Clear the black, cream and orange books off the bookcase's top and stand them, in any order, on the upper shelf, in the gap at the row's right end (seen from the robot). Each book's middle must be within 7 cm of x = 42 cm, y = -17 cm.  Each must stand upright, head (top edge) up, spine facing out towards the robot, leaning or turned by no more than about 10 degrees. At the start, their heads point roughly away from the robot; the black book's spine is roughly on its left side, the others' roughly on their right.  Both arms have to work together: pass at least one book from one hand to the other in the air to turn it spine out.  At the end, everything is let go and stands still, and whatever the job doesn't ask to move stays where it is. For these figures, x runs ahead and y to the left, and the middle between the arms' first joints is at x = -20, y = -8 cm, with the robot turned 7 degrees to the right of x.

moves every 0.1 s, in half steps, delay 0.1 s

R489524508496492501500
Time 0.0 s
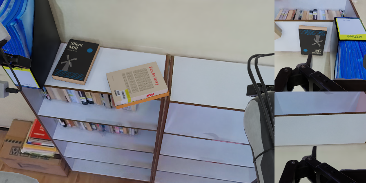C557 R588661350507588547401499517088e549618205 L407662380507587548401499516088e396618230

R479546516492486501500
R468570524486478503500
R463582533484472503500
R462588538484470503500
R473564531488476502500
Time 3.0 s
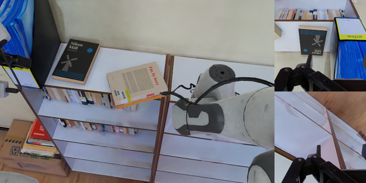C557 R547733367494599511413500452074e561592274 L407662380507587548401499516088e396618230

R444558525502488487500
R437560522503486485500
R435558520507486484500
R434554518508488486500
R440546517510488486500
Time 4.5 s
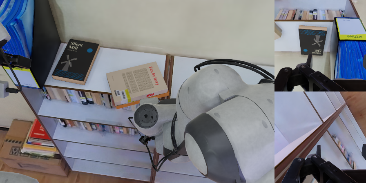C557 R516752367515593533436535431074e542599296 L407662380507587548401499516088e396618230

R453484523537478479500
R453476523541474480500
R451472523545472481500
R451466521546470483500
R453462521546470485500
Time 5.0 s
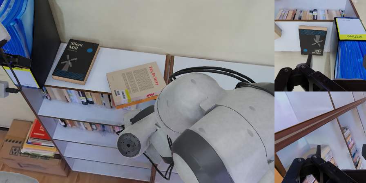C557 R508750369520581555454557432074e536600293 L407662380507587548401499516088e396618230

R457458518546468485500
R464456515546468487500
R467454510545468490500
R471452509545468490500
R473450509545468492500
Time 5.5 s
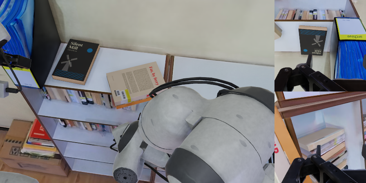C557 R500743372512558581476580446074e532600289 L407662380507587548401499516088e396618230

R473448509545468492500
R475448507546466494500
R477450506546466494500
R477452506546466496500
R479454506544466496500
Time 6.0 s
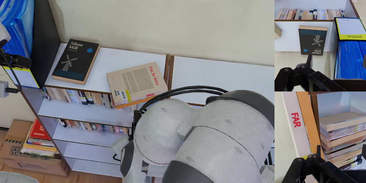C557 R496734375496532595491594468074e529601288 L407662380507587548401499516088e396618230

R477456506544466496500
R477456506544464494500
R478460504540468495500
R482466503534472496500
R488476502524480498500
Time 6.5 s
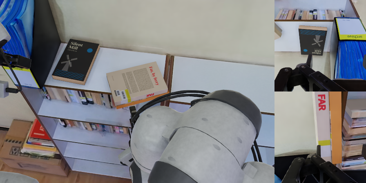C557 R493726376479509597499600491074e524603289 L407662380507587548401499516088e396618230

R492484501516486499500
R494490501509490502500
R496492501505494503500
R498492500503496504500
R500492500
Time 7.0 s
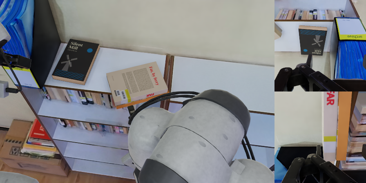C557 R492725376473501596501600499074e521606291 L407662380507587548401499516088e396618230

R500494500
R502494500
hold
hold
hold
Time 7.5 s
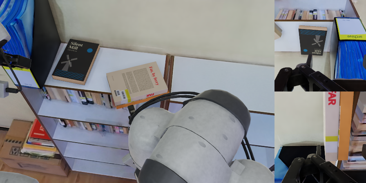C557 R492724376472500596500600500074e521606291 L407662380507587548401499516088e396618230

hold
hold
R495500517
R490500532
R485500552
R482502566
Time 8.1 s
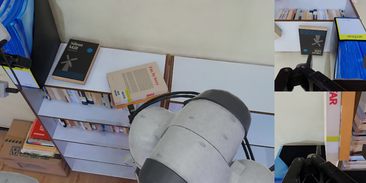C557 R491723378471499596499600501074e521606292 L407662380507587548401499516088e396618230

R482510577
R481514581
R482518581495502497500
R480518579497502494500
R485518564497502494500e479522518
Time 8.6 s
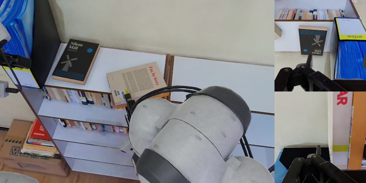C557 R488721390470498595498600502074e521607294 L407662380507587548401499516088e396618230

R487518549495504495500e478518510
R489518530495502495500
R487518517
R490516512495502497460
R492516510496502499460
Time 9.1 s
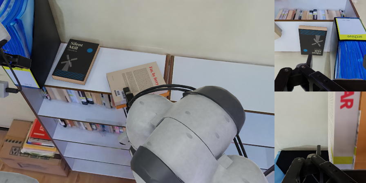C557 R487722395471498596499600502071e519609296 L407662380507587548401499516088e396618230

R494514511496502499460
R494508511498502498460
R494500513500502500460
R494500511500502500460
R496500509500502500460
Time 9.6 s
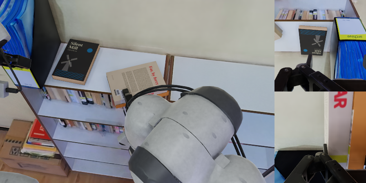C557 R487724395471500596500600500052e518610296 L407662380507587548401499516088e396618230

R497500505
hold
hold
hold
R503490495505502493490
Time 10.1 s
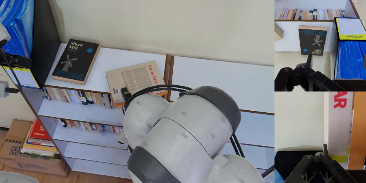C557 R486724396471500596500600500052e518610296 L407662380507587548401499516088e396618230

R503482493510502486490
R517466491520504476490 L505508507497506505460
R530450488530506466490 L511514516494512509460
R561444491539512468490 L521524527489522516460
R588438490544516474490 L529530537486528523460
R590438491543516482490 L530526543486528523460
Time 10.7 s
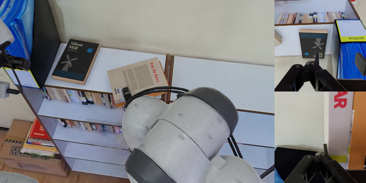C557 R491721396475493597513599511052e516612296 L409666381506590544403495523056e396614234

R591438487547518481490 L535530555483530528460
R590438483551520480490 L538534564480532532460
R564444482542514484490 L531524555485526527464
R554452472543514482490 L534530565481524528474
R548454465547516479490 L536534571478526533484
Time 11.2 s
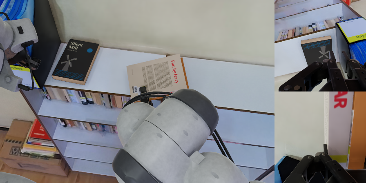C557 R507718395485476596524593528052e509619300 L414673388498594534409484539007e397603249

R533454467542512484490 L527524560482522526493
R523466461543514480490 L531532566477522529500
R516474454545516477490 L529538570473522529500
R511472459539514481490 L523528557477518527500
R501484449540516476490 L524534565473520527500
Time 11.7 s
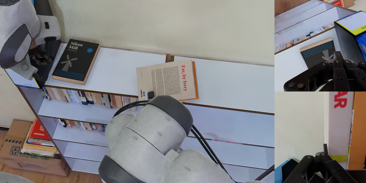C557 R514718389492459591536584541052e501631302 L419681398486596523418476552000e402595268

R495492442542520474490 L523540571471524530500
R492486449538518477490 L517530560476520525500
R481500441536520473490 L516534564474524525500
R474508436535522469490 L512536567474526525500
R474504438531520472490 L507530562476524523500
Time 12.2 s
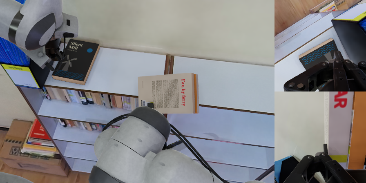C557 R514723382496448586550573547052e494644303 L422688407476596513427473563000e407591287

R466514435529520470490 L505530562478526522500
R463520434525520469490 L503530560480528522500
R459524432524522467490 L501530559480530522500
R457536435518522466490 L499530559480532522500
R458546437512522467490 L498530557480532522500
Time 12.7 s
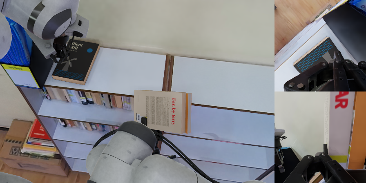C557 R507733371498442581568559544053e488660301 L422697417465594507443473578000e412593305

R461548442508522468490 L497528558482532522500
R466554447502524465490 L495530558484536523500
R469554455497526464490 L491530561484540523500
R477538464498522470490 L491524552486534521500
R481540473494522469490 L490526555488538521500
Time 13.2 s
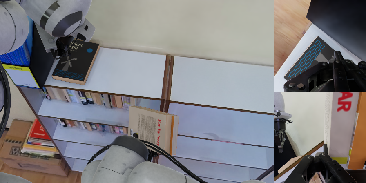C557 R501748363498446584582548532052e485670297 L421703426456590506462475589000e415596317

R483544477488524466490 L487530561488544523500
R491550483481526465490 L484534566488550523500
R494550487477524464490 L483540570490554522500
R499546496475522464490 L481542571492556522500
R503542506471520465490 L476540570492556522500
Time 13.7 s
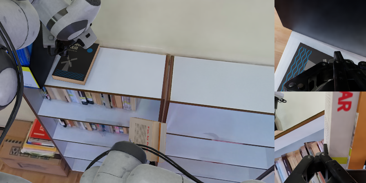C557 R500764360503461592593534511052e484674296 L418711435448584514490478597000e417600325

R509540515469518465490 L475534564493550520500
R514534522467516465490e514456530 L478528555493544518500
R512508520479510475490 L483516540496532513500
R512496522480508477490 L489506528498522509500
R512488522482506479490 L494500521499516506500
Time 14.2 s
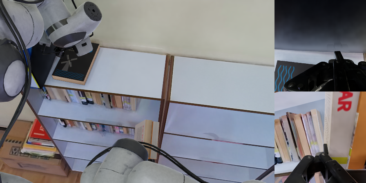C557 R502780361509482598598518494052e485673298 L414718443444579525517482597000e417603331

R512486522482506479490 L495496517499512504500
R512476520487504484490 L497494515499510504500
R510470519489502486490 L496494513498508502500
R509468517491500485490 L496496513498508502500
R509468515492500487490 L496496513500508502500
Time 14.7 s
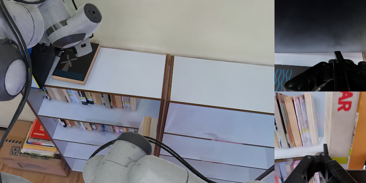C557 R505786363514495599599508486052e487671302 L414718444444579526521483596000e417603332

R509466515492500487490 L496496513500506502500
R509466515494500487490 L496496509
R506460513496498491490 L497498507
R506458513498496490490 L499498504
R506458513498496490490
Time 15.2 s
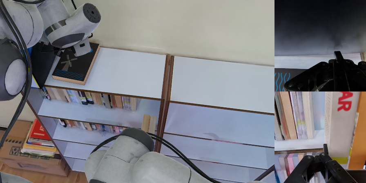C557 R506789364517501599599503483052e488669304 L413718446444578528524483596000e417603332

R504456511500496492490
R502454512503496493490
R502450512503496495490
R502450510505494495490
R502450510505494495490
R502450510505494495490
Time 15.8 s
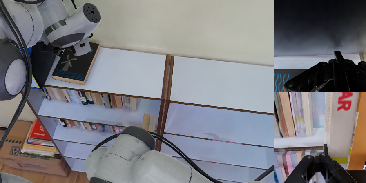C557 R506789365517503598599502483052e489667305 L413718446444578528524483596000e417603332

R502452510505496495490
R505460505505496495490
R504476501
R504490497
R501502496
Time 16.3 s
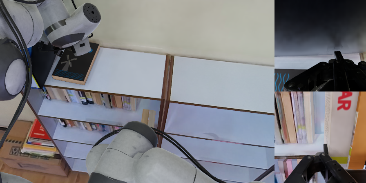C557 R507783366515500599599500485052e490664306 L413718446444578528524483596000e417603332

R497506496
R496506499
R496506499
R496506499
R496506499
R496506499
R496506499
R498506498
R500506498
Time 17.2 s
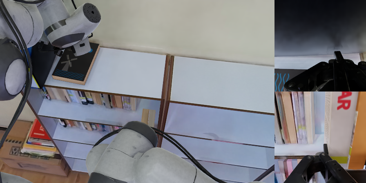C557 R506783366515500599599500485052e490663305 L413718446444578528524483596000e417603332

R502504498
hold
hold
hold
hold
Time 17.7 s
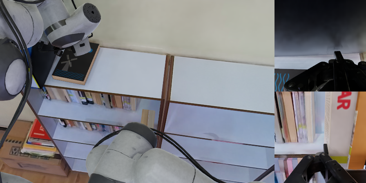C557 R506784366514500599599499486052e489665305 L413718446444578528524483596000e417603332

hold
R504500524498502500490
R508500545
R514504573496502501490
R520508596492502500490
R519512582490504500490
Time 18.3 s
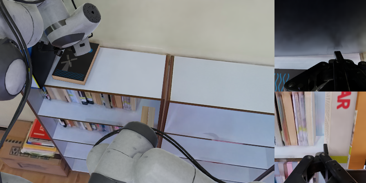C557 R507783372514498599599500486052e490665307 L413718446444578528524483596000e417603332

R522512585489504498490
R518512588487504498490
R511510569487502498490
R510510577487502498490
R512510585487502498490
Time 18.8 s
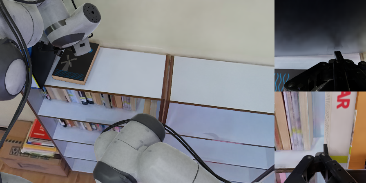C557 R510785385516501599599500484052e494665312 L413718446444578528524483596000e417603332

R510518573489500498490
R511524561489500498490
R509532539491500498490
R506540521491500498490
R502536512491500498490
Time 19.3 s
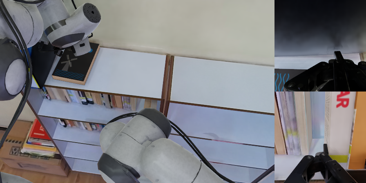C557 R511786395516503599599500484052e497665316 L413718446444578528524483596000e417603332

R501530508493498497490
R500522510493500497514
R500520508493500497508
R501520508493500497508
R503524506491500498500
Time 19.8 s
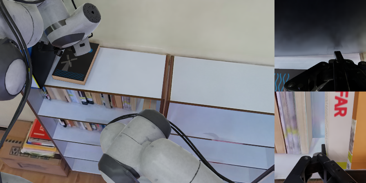C557 R511787396516501599599499484060e497667316 L413718446444578528524483596000e417603332

R506528501490500500500
R506530497490500500500
R504524499492500501500
R504516499
R502510500
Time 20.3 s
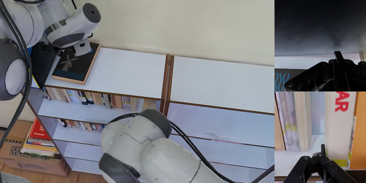C557 R511790396516505599599498484060e497667317 L414718446444578528524483596000e417603332

R500506500
R495502474
R492500455
R491498451
R491490443
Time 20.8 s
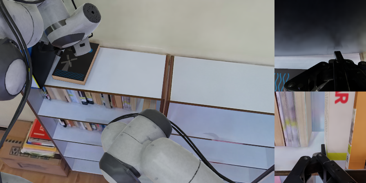C557 R510792393516508598599498484060e497668317 L414718446444578528524483596000e417603332

R496482444506500499500
R500476445508502500500
R503474451510502500500
R504474455511502502500
R505474460511502502500
